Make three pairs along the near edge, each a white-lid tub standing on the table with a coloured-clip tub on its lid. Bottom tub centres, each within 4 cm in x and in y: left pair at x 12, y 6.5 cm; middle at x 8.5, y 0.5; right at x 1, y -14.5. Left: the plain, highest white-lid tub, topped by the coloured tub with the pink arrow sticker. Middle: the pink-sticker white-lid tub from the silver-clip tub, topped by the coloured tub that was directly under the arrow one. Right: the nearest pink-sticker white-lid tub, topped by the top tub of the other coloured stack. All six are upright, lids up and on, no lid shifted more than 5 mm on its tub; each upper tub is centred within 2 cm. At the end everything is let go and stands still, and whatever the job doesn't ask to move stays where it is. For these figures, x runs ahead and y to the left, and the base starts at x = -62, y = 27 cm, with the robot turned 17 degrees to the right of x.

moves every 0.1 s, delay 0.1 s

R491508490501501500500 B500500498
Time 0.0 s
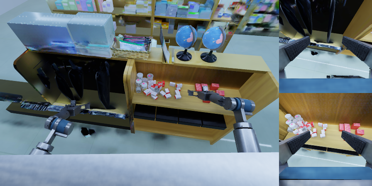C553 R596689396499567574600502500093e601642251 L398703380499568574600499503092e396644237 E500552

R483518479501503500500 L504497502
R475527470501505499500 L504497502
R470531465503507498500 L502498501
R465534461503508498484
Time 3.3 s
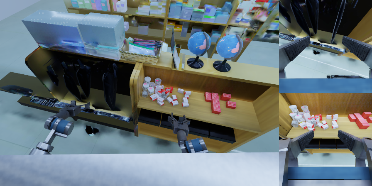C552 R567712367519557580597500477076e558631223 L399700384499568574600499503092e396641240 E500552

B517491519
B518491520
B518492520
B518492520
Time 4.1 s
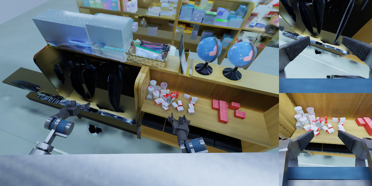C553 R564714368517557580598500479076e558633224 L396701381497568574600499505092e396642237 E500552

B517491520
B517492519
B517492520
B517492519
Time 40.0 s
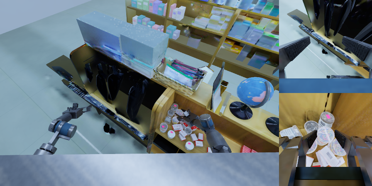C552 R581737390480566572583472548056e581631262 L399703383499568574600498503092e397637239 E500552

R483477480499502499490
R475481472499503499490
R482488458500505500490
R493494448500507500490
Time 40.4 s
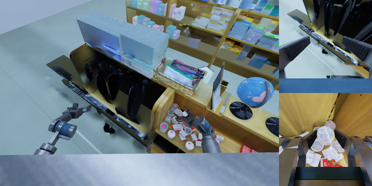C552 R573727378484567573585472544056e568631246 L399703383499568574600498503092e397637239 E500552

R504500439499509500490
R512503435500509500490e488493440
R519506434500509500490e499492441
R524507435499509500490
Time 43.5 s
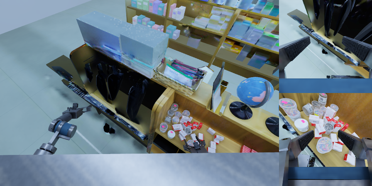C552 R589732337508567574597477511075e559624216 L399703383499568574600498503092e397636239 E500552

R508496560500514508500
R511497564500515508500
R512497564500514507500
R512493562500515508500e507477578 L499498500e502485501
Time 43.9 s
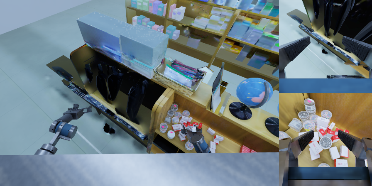C552 R590735365515569571599489489076e550622248 L396706384499568573600499503092e395636242 E500552

R509492555500514507500e510469576 Le503485502
R506491549501512507500e510475563 L500503499e503495500
R501491535501508505500e507481543 L501506499e502499500
R496496521500506503500 L500511499
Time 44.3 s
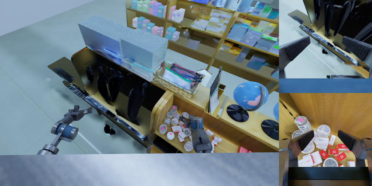C552 R597741384521570568596497473076e557620274 L399713383499568574600499503092e399639240 E500552

R499501511500504502500 L500506500
R501506506 L500504500
R503505502 L500503500
R504501500
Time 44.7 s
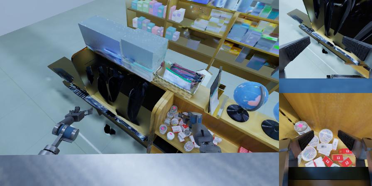C552 R596743386522571567595499470076e560619279 L399715383499568573600499503092e400639240 E500552

hold
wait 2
R500504502
R500508504
R502510504
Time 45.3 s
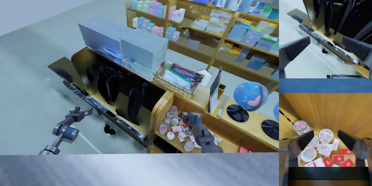C552 R595745387521571567595500470076e564621279 L399715383499568573600499503092e400639240 E500552

R502510504
R503508503
R503507502
R502503502500500499492e514505499
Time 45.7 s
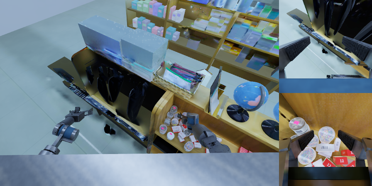C552 R595750388521571567595500470076e572624280 L399715383499568573600499503092e400639240 E500552

R503500501500500499492
R502500500500501501485
R501500500500500500485
R500499500500500500485
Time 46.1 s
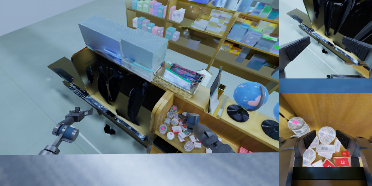C552 R595750389522571567595500470056e575625280 L399715383499568573600499503092e400639240 E500552

R501499500500500500485
R500500500500500500485
R500500500500499499492
R500499500500500500492
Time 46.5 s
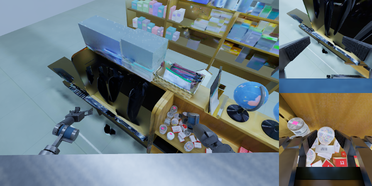C552 R595749389522571567595499470054e575625280 L399715383499568573600499503092e400639240 E500552

R500499500500500500492
hold
hold
hold
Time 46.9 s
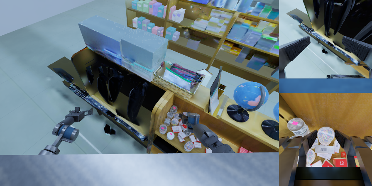C552 R596749389522571567595499470054e572624280 L399715383499568573600499503092e400639241 E500552

hold
R496487499
R492474498
R481470499500497502490
R474464507500492502490
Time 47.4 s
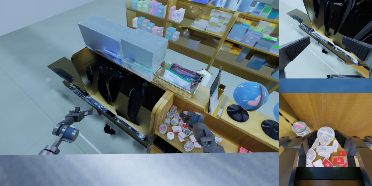C552 R592742388520571567596499473054e562618278 L399716382499568573600499503092e400637241 E500552

R477468497500490501490 L500497500
R478476485500488500490
R474489467499484498490 L501503499
R469499455498483499490 L501507499
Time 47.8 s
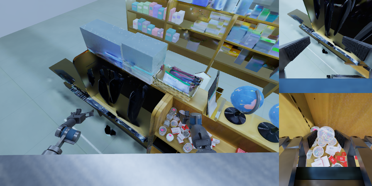C552 R580742382506569572600500491054e554624267 L396725379498568573600499504092e400643239 E500552

R463509447498484499490 L500508499
R461514444499485499490 L500507500
R463517446499487500490 L501505500
R466520449499489500490 L501502500
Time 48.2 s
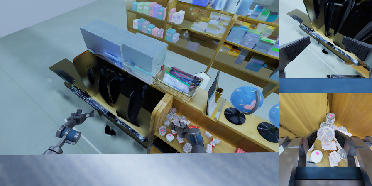C552 R564747359491571570599499514054e553631244 L397727379498568573600499504092e400643239 E500552

R475520461500492500490
R482520472500495501490e523511474
R492517486e523510487
R500515495
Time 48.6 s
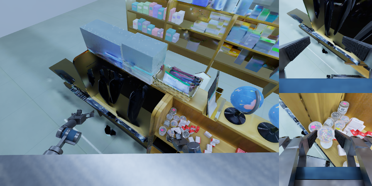C552 R555756346484571569597500523054e559635233 L397727379498568573600499504092e401643239 E500552

R501507500
hold
hold
hold
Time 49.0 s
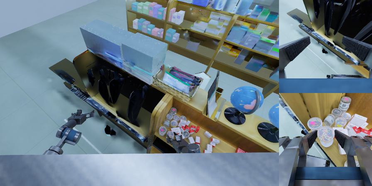C552 R556758346484571569597500523054e563637233 L397727379498568573600499504092e401643239 E500552

hold
R501504499
R502508497
R504507497
R503506498
R502504499500500500523
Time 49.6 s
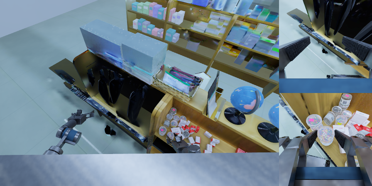C552 R557761345484571569597500523054e566638233 L397727379498568573600499504092e401643239 E500552

R501501500500500500523
R500500500500500500517
hold
hold
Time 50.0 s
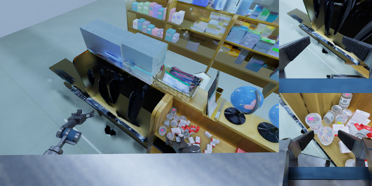C552 R557761345484571569597500523075e566638232 L397727379498568573600499504092e401643239 E500552

hold
R500488499
R499477498
R500474485
R504473471
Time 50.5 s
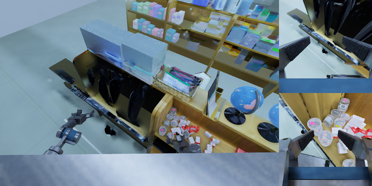C552 R558753344484570569597499523075e561635227 L397727379498568573600499504092e401643239 E500552

R505476467
R505480468e499490461
R503490482e505496475
R501499494
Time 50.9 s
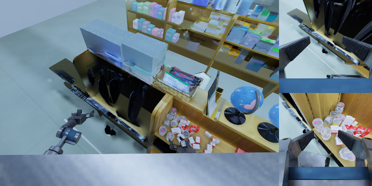C552 R560745332484571569597500522075e557631215 L397727379498568573600499504092e401643239 E500552

hold
hold
hold
hold
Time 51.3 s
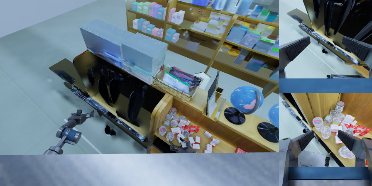C552 R560745332484571569597500523075e558631213 L397727379498568573600499504092e401643239 E500552

hold
hold
hold
hold
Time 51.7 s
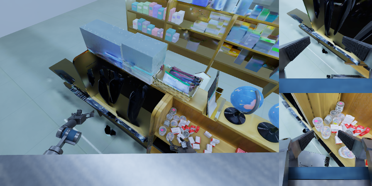C552 R560745332484571569597500523075e558631213 L397727379498568573600499504092e401643239 E500552

hold
hold
hold
hold
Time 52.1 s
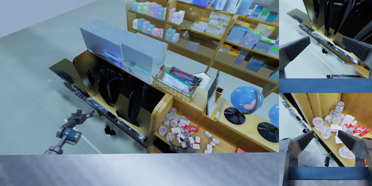C552 R560745332484571569597500523075e558631213 L397727379498568573600499504092e401643239 E500552

done
